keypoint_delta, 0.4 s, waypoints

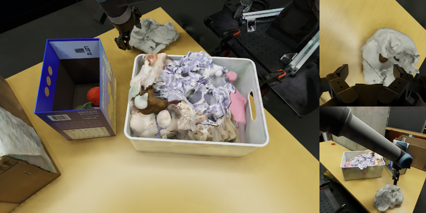R -105 588 600, 15 94 31, 41 -34 84, 85. Camera 686, -1 89 45, 100 1 0

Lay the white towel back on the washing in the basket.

R501501500502498504498501496
